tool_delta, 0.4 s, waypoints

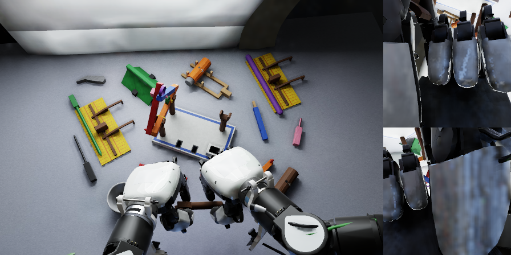R 41 648 112, -45 86 -25, 30 -12 -95, 13, tips 24 92 78, 27 57 84, 23 74 8, 40 72 -2, 58 70 -13. L -7 633 105, 80 60 2, -16 19 97, 12, tips 35 -90 67, 36 -56 74, 15 -76 6, 30 -74 -6, 46 -72 -18. Camera 744, 0 92 40, 100 0 0

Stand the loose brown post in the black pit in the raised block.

R500500500500500500513t500503501i500498501 L500500500500500500488
